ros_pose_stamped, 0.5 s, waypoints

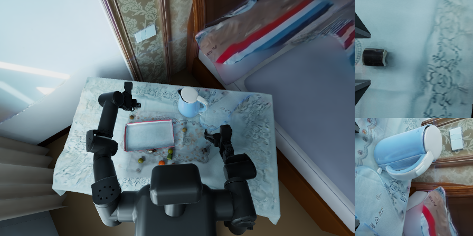R 365 -222 220, 82 13 -55, 15 -99 -1, 107. L 576 279 59, 25 -1 -97, 0 -100 0, 59. Camera 64 -15 1219, 34 0 -94, -2 -100 -1
right_pose: {position: {x: 0.3646, y: -0.2224, z: 0.2200}, orientation: {x: -0.878, y: -0.062, z: -0.472, w: 0.040}}
right_gripper: {position: 0.1066}
left_pose: {position: {x: 0.5755, y: 0.2795, z: 0.0587}, orientation: {x: 0.992, y: -0.002, z: 0.125, w: 0.003}}
left_gripper: {position: 0.0589}

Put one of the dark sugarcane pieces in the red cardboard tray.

left_pose: {position: {x: 0.5863, y: 0.2838, z: 0.0215}, orientation: {x: 0.992, y: -0.001, z: 0.126, w: 0.001}}
left_gripper: {position: 0.0580}
